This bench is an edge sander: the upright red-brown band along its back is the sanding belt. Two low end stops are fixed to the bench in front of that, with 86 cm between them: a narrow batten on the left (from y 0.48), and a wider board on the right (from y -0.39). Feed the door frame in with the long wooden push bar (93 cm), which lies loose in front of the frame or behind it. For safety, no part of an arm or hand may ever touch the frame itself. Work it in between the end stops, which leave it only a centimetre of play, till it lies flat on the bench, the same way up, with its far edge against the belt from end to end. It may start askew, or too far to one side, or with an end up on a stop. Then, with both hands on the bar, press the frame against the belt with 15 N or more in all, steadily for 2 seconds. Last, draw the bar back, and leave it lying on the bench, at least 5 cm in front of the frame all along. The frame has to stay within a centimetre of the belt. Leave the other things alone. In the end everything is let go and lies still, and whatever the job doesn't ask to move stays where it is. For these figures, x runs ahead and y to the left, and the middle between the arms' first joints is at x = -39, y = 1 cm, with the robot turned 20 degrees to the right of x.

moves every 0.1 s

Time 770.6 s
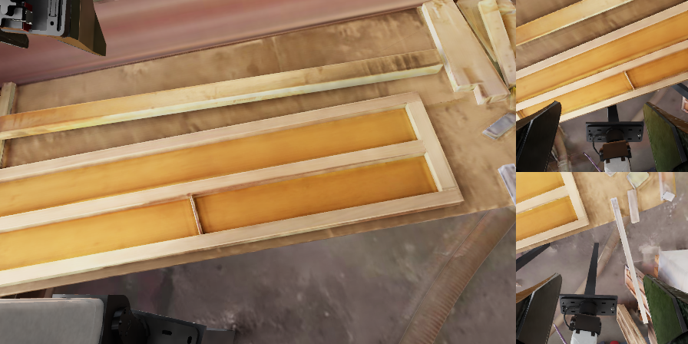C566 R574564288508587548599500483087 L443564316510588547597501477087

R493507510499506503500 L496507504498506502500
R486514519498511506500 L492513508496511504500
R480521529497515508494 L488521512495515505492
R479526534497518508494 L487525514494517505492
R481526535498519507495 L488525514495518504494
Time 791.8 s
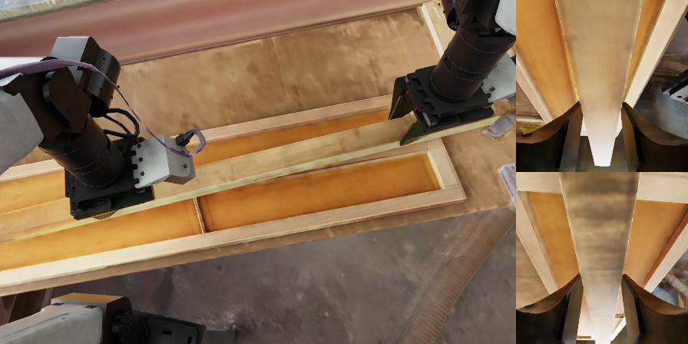C566 R545625320497600501523502403040 L433620293493600501522503402040

R543485511502500496490 L544503515502500494490
R544487513502500496490 L545505518502500494490
R540491514502499497490 L542505518502499495490
R537495515 L539506516502499495490
R531501514501498499490 L534505513501498496490
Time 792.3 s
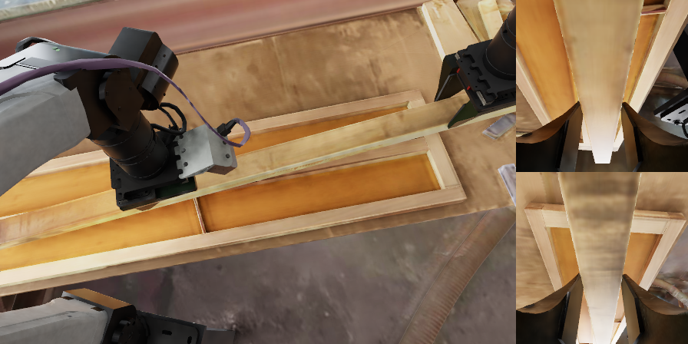C566 R560617322503600504522503402040 L447622296498600503521503402040

R528505513 L531505512501498496490
R525507511500499499490 L527504512501499496490
R522506511 L525503512501499496490
R518507510 L520502511501499497490
R518508510 L519502511502499497490
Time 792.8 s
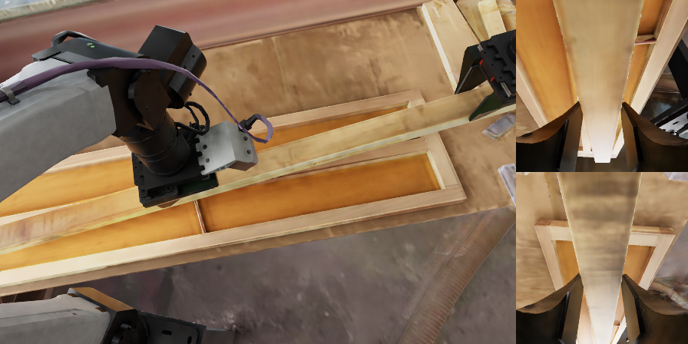C566 R566615323505600504522503402040 L454623298501600502521502402040

R517509510 L518502510502499497490
R517509510500498500490 L519502510501499497490
R518509510 L519503511501499497490
R519510509 L520503512501499497490
R516510509 L517502511502499498490
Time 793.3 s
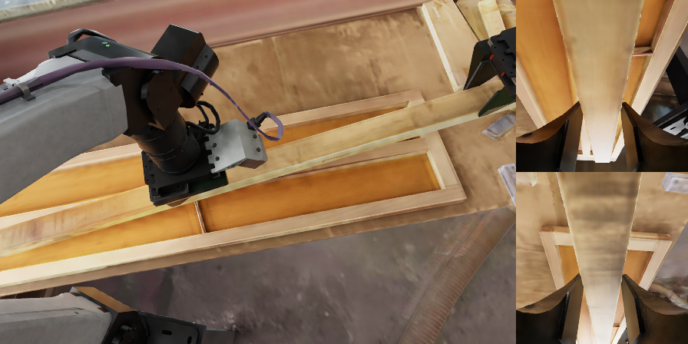C566 R569614324506600504522503403040 L457624298502600503521502402040

R513510508 L514501509
R510510508 L511501509
R509511507 L510501509
R509511507 L510501509
R509512507 L510501509
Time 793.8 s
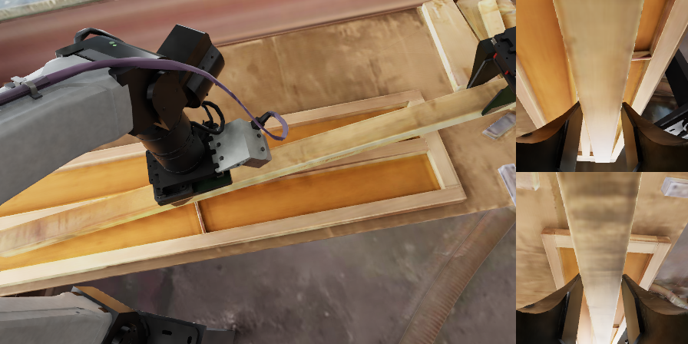C566 R570615325506600504523503403040 L458624298502600502522502402040

R508510506 L509500508
R506507504 L506499508
R504503503 L505498508503500498490
R503502502 L504498507503500498490
R502502501 L503498506502500498490
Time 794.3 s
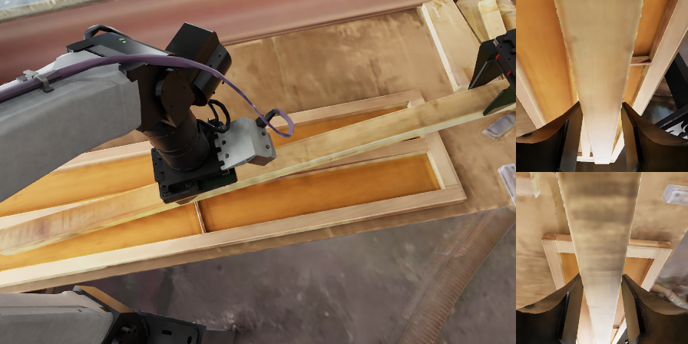C566 R572616326505600504523503403040 L460625299502600502522502402040

R501503500 L502499505
R501502499 L502499504
L502500504
L502500503
R500501499 L502500502
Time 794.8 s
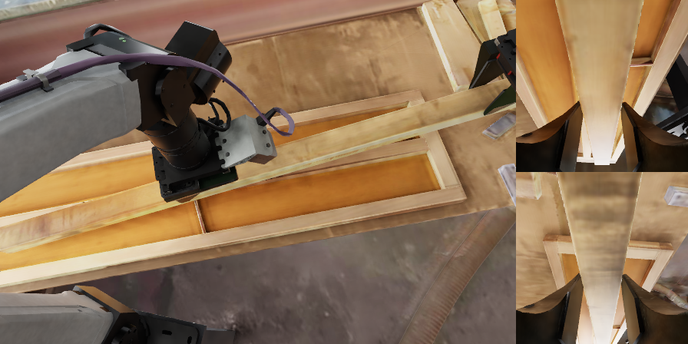C566 R572617326504600504522503403040 L460624300502600503522502402040

R499501498 L502499502
R500501498 L502499501
R500501498 L502499501
R499501498
R499501498
R500501498
R500501498
R501501498
R500501498
R500501498
R493503495 L493499498
R485504492499501500490 L485499496500501500490
R472504487498501501490 L472497492499501501490
R460498485500502501490 L460496487499501503490
